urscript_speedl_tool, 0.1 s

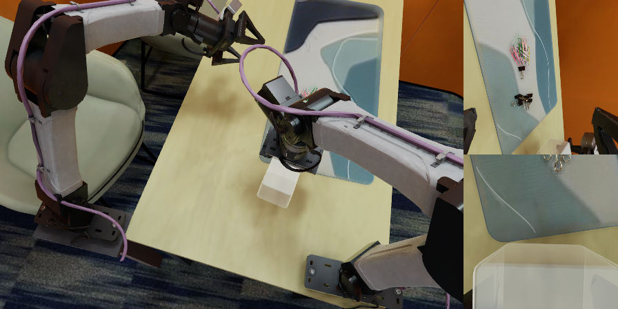R 133 610 292, 10 97 21, 93 -1 -38, 68. L 41 532 539, 87 49 -1, 48 -85 -24, 90. Camera 707, 0 90 44, 100 0 0

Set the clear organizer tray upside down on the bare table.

speedl(in_tool([-0.197, 0.007, 0.040, 0.02, 0.21, -0.08]), a=5) # right
rq_move(177) # right
speedl(in_tool([0.000, 0.000, 0.000, 0.00, 0.00, 0.00]), a=5) # left
rq_move(0) # left
